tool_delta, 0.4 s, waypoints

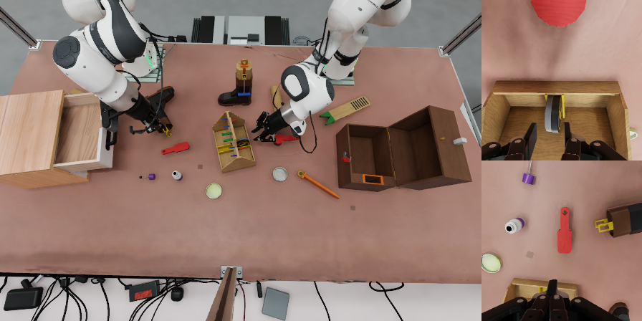R -290 686 367, 21 98 2, -30 5 95, 0. L 64 833 402, -63 77 -9, 20 4 -98, 35. Camera 936, 0 95 32, 100 0 0

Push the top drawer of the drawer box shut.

R574546523493559513500 L498502501500500500499
